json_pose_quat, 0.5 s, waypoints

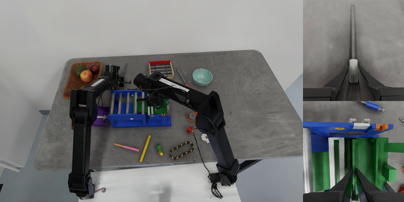R 363 -29 107, 25 -10 -96, -4 -100 9, 5. L 617 173 18, 66 -16 -74, -24 -97 0, 14. Camera -134 23 865, 57 -4 -82, -8 -100 -1
{"right": {"position": [0.363, -0.029, 0.107], "rotation": [0.046, 0.991, -0.017, 0.126], "gripper": 0.005}, "left": {"position": [0.617, 0.173, 0.018], "rotation": [0.045, 0.925, -0.111, 0.361], "gripper": 0.014}}

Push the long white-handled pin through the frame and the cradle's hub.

{"right": {"position": [0.363, -0.019, 0.103], "rotation": [0.038, 0.991, -0.023, 0.129], "gripper": 0.000}, "left": {"gripper": 0.000}}
